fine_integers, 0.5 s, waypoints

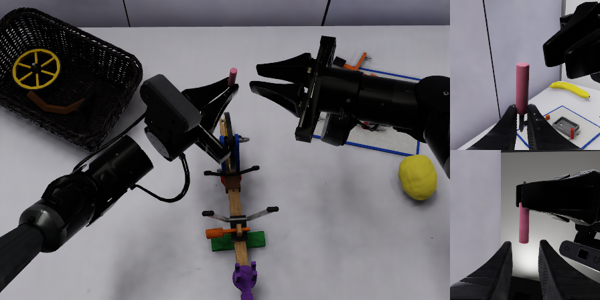R 403 -33 309, 28 94 -19, -96 28 -5, 20. L 411 16 269, 70 -72 -3, -72 -69 -9, 8. Camera 28 14 931, 40 0 -92, 1 -100 0
40254,-3290,30903,-11423,14585,8775,1969,41112,1555,26867,17755,-8430,17796,773

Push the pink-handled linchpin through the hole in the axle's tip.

41413,54,30154,-11419,14633,8900,2002,41112,1555,26869,17753,-8455,17795,0
